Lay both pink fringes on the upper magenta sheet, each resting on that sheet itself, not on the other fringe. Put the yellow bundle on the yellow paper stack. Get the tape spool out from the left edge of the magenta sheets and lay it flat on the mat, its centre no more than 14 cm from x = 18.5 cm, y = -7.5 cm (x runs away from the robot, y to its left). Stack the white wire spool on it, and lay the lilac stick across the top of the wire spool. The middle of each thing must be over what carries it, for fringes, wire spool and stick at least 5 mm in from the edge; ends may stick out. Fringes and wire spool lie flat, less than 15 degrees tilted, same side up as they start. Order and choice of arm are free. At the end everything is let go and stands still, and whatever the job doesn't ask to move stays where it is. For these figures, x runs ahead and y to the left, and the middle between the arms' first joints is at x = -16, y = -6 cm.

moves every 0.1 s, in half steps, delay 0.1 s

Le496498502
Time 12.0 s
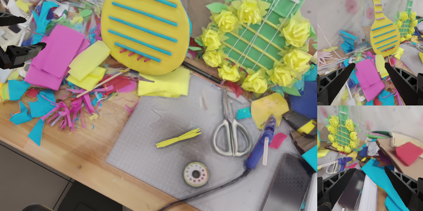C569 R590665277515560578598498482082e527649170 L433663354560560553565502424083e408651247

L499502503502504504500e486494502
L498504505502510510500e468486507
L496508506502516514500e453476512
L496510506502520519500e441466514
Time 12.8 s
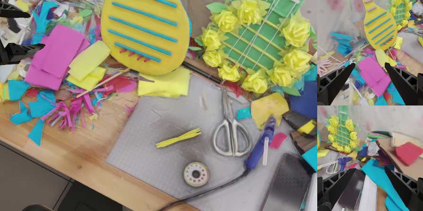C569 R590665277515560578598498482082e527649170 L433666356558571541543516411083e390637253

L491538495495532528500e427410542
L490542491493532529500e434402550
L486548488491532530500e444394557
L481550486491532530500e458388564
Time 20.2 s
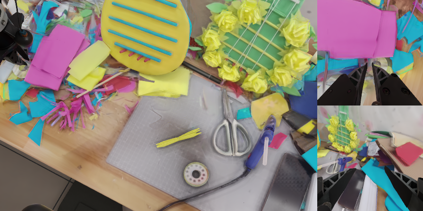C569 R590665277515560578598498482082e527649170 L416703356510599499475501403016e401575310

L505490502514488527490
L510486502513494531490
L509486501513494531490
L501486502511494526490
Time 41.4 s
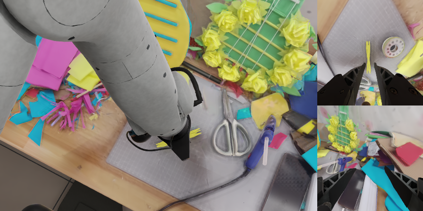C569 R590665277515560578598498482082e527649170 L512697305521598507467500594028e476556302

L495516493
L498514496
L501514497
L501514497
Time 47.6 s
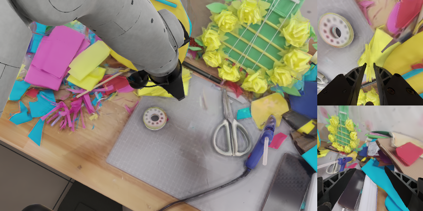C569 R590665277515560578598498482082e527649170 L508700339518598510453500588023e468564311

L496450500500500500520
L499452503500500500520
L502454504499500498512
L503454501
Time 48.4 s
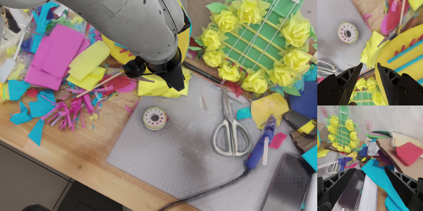C569 R590665277515560578598498482082e527649170 L507688339518598510453500588043e465554308

hold
L499498498500496500500e497498499
L494498501499490498500e494496501
L485498504498482496500e490494502
L474496511496472495500e484492503
L467494514495464493500e478492505
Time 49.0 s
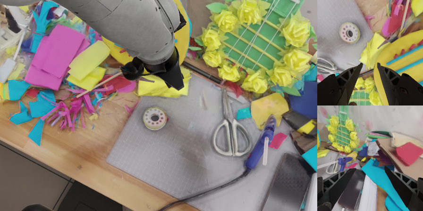C569 R590665277515560578598498482082e527649170 L504688339519598510443503582043e463553308

L460494517495458493500e472490506
L449494518495450493500e467488505
L443494520494444492500e465488504
L434494518492440492500e462488503
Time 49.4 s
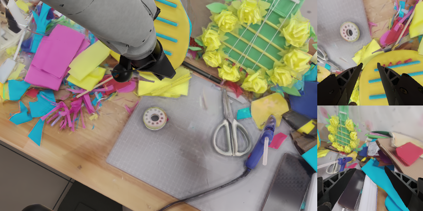C569 R590665277515560578598498482082e527649170 L496686343522597513419511557043e457551309

L426496516493434494500e459488505
L420498512493430494500e456488504
L415500504491428495500e455488502
L408500498490426498500e454488500
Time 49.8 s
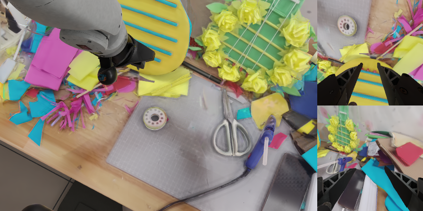C569 R590665277515560578598498482082e527649170 L480686345519597517402517510043e449549310

L407502490488426498500e454490500
L409504480488428498500e454492498
L411506471487430501500e455492497
L415508460486432502500e457494497
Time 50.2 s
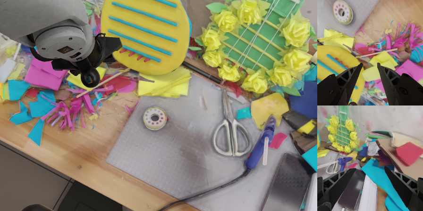C569 R590665277515560578598498482082e527649170 L462687341510598517411516458043e440547310

L423508453484434503500e459496496
L430508448484438503500e461496495
L442506446484444503500e465496495
L450506445484452503500e470498496
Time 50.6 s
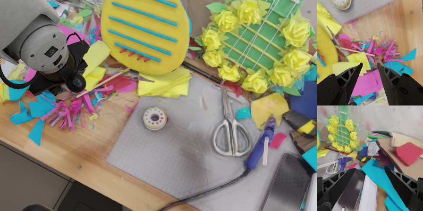C569 R590665277515560578598498482082e527649170 L448689331503600509438508422043e433546309

L462504451488460503500e472498497
L470502456490466502500e477498497
L481502465490476502500e483500496
L487502480494486501500e490500498
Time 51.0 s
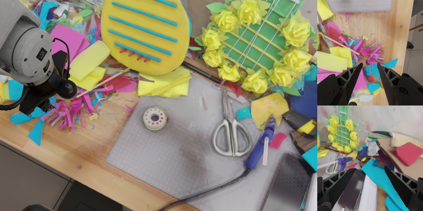C569 R590665277515560578598498482082e527649170 L442689323500600501458501409043e428546309

L496500491497494499500e497500499
L498500496
hold
hold
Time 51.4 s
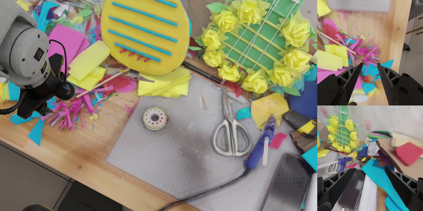C569 R590665277515560578598498482082e527649170 L441689322500600500460500408043e428547309

hold
L499514498
L501530497
L500540496
L500540496
L498538496
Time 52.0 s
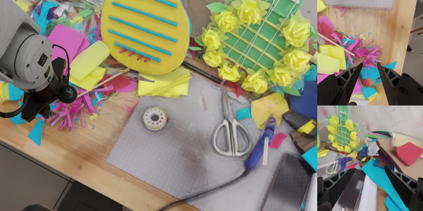C569 R590665277515560578598498482082e527649170 L441696322500600501460501408043e428552312

L498536496
L498526496
L499518498
L500510500
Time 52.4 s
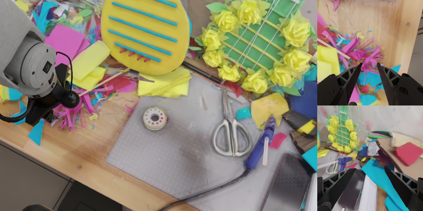C569 R590665277515560578598498482082e527649170 L441701322500600500460500408043e429556314

L499504498
L500500500500500500464
L500500500500500500464
L500500500500500500477
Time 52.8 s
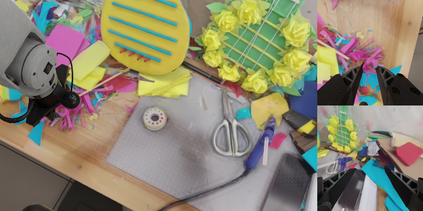C569 R590665277515560578598498482082e527649170 L441701322500600500460500408021e429557315

hold
hold
hold
L500488500500500500504
L500474500
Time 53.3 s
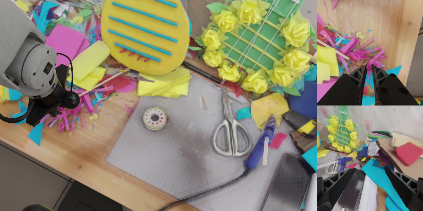C569 R590665277515560578598498482082e527649170 L441701322500600500460500408012e429556314

L500462500
L501456502
L502454504
L502452504
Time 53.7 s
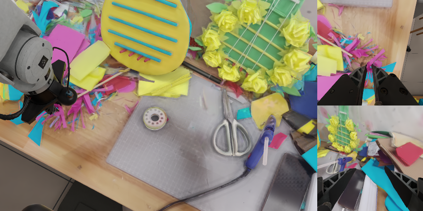C569 R590665277515560578598498482082e527649170 L441693321500600500461500408012e428549310

L502454504
L502454504
L502472504
L502488504
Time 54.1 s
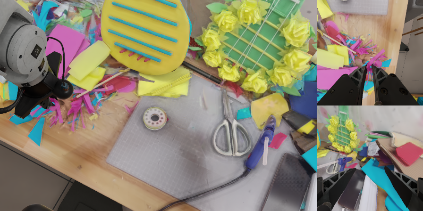C569 R590665277515560578598498482082e527649170 L441685322500600500460501408012e427543306

hold
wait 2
L498500505e503502503
L501502523e505506507
L502506549e507514512
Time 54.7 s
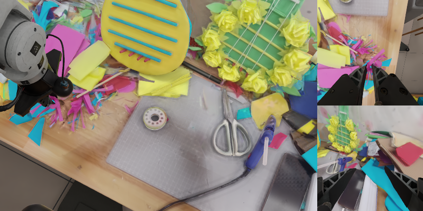C569 R590665277515560578598498482082e527649170 L441685324500600500460500408012e427543306

L506510569e508522518
L506510585500502500500e509530522
L505508593500504500500e510534524
L504506601e510538524
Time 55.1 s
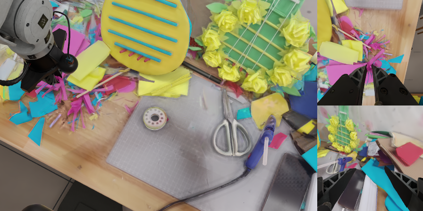C569 R590665277515560578598498482082e527649170 L442686340501600500459500409012e429548310

L503504603500504500500e508542525
L502500601500506500500e508544525
L497498595e508542523
L495496585502504499500e508540518
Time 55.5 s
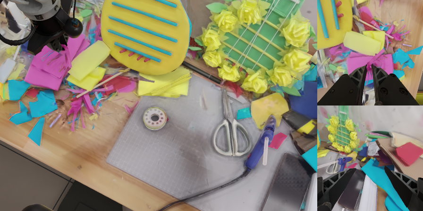C569 R590665277515560578598498482082e527649170 L443685360500600499456500410012e431555314

L494494572503504501500e504536515
L492494558e504532514
L495494544500502500500e502526510
L494498527e502518506
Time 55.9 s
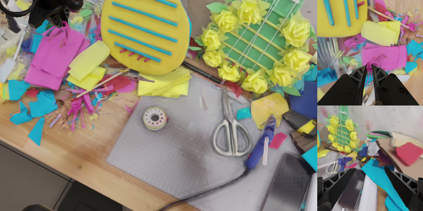C569 R590665277515560578598498482082e527649170 L442683372500600500454500411012e432561317

L498502510e502508504
hold
hold
hold
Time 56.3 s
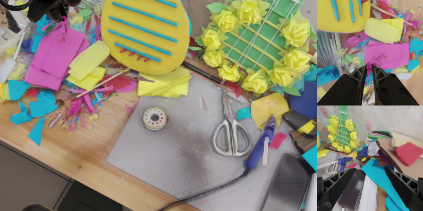C569 R590665277515560578598498482082e527649170 L442683373500600500454500411012e432563317

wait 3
L500518500
L500536500
L499542498
L499540498
L502528499
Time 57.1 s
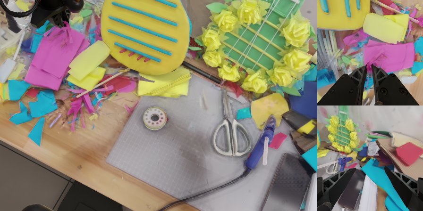C569 R590665277515560578598498482082e527649170 L442690373500600500454500411012e433567319

L502520499
L501508502
hold
L501500502500502500520
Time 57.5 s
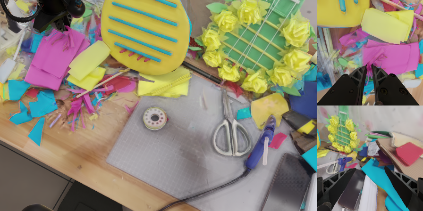C569 R590665277515560578598498482082e527649170 L442693373500600500454500411012e434569319

L501500502500502500520
L501500502501500502513
hold
hold
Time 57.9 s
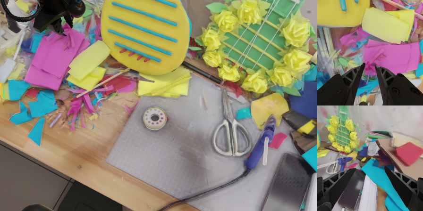C569 R590665277515560578598498482082e527649170 L442693373500600500454500411031e434569319

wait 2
L500482500
L500466500
L500454504
L497454503
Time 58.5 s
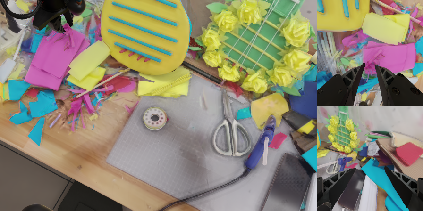C569 R590665277515560578598498482082e527649170 L442689373500600500454500411031e434567319

L497468503502500499540
L497482503500500500540
L496488502500500500526
L496488502500498500507
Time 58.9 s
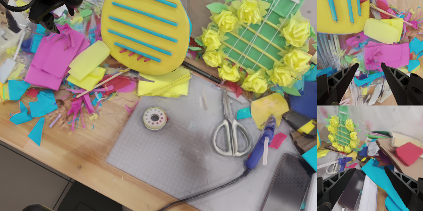C569 R590665277515560578598498482082e527649170 L442683373500600500453500412070e433563317

L498492501
L498498501
hold
hold
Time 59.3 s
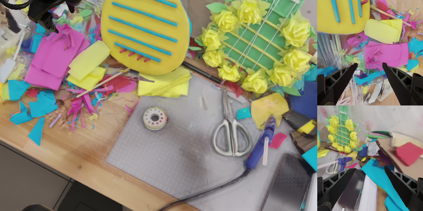C569 R590665277515560578598498482082e527649170 L442683373500600500454500411071e432561317

hold
L496500495501502502500e499496498
L497506482502512506500e501490497
L497514462502526510500e504482494
L503518442500538511500e509476492
L508516427500548511500e512470488
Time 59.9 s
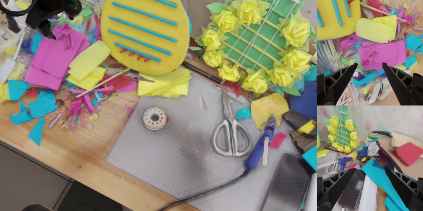C569 R590665277515560578598498482082e527649170 L441685366494600501440498420071e433559316

L516514415499556509500e513464484
L524512403498562505500e512462482
L532508393497564499500e511462480
L535502385495562493500e511462480
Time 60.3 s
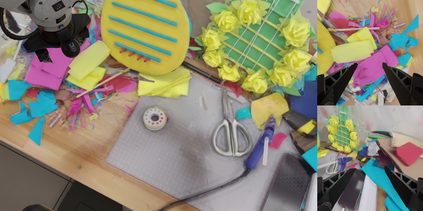C569 R590665277515560578598498482082e527649170 L446689347492600505412495453071e435552313

L535498385492558492500e509466481
L531494395492550492500e507472482
L526492415492536492500e505478487
L515494448495522493500e505486491
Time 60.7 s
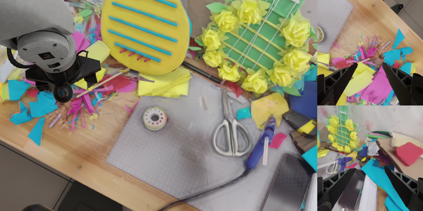C569 R590665277515560578598498482082e527649170 L452688326499600501401499487071e436547310

L507496480498510496500e503494497
L500498496
hold
hold
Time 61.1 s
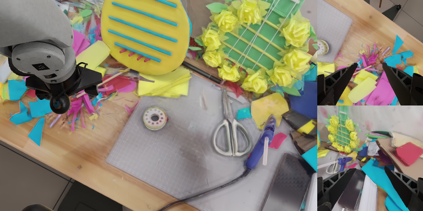C569 R590665277515560578598498482082e527649170 L453688324500600500400500491071e437546310

hold
L502518499
L502536499
L500548496
L500550496
L499550494
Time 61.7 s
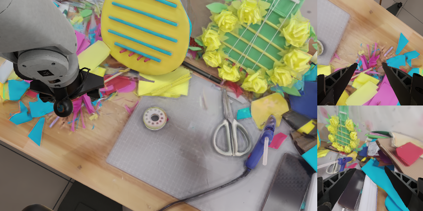C569 R590665277515560578598498482082e527649170 L453694324500600501400500491071e438551312

L499548494
L498536496
L498526496
L501514497
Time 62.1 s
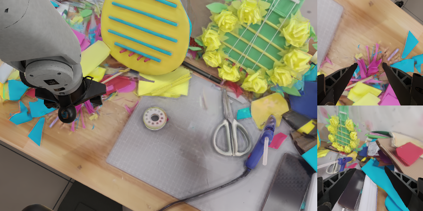C569 R590665277515560578598498482082e527649170 L453702324500600500400500491071e440558316

L501506497
L503502501500498500494
L501502502500498500494
L500502500500500500488
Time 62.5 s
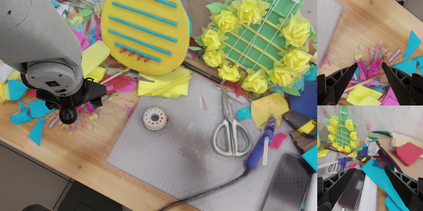C569 R590665277515560578598498482082e527649170 L453703324500600500400500491066e440559316

L499500498500500500488
L500500500500500500488
L500500500500500500488
L500500500500500500489
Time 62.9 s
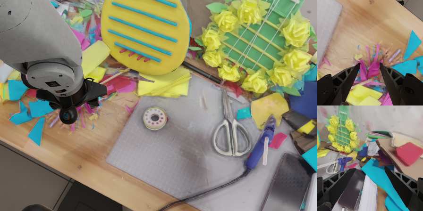C569 R590665277515560578598498482082e527649170 L453703324500600500400500491052e440559316

L500500500500500500491
L500500500500500500494
L500500500500500500494
L498492494500500500504
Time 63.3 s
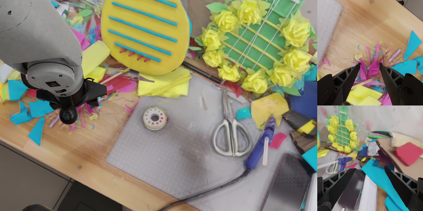C569 R590665277515560578598498482082e527649170 L453703324500600500400500491052e440559316

L495486489
L488486477
L481488467
L484476474
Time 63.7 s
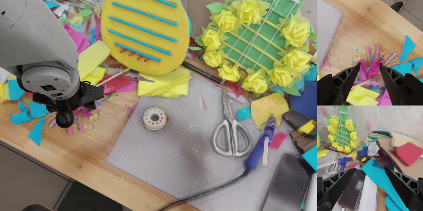C569 R590665277515560578598498482082e527649170 L451701319500600500400500491052e439556315

L493460488
L496452502
L496450502
L497450503
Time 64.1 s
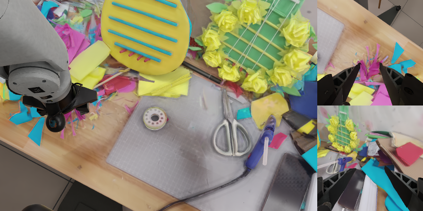C569 R590665277515560578598498482082e527649170 L449694317500600500400500491052e437550312

L497450503
L498470505
L500488504
hold
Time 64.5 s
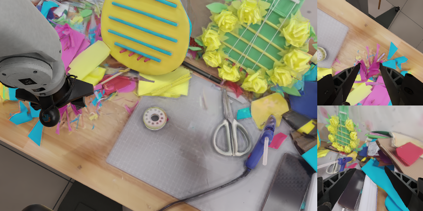C569 R590665277515560578598498482082e527649170 L449687317501600500400501491052e435543307

hold
L499500513503494501500e496502502
L503502547509480501500e480510504
L507502586516460497500e456520510
L501502613520442496500e438532512
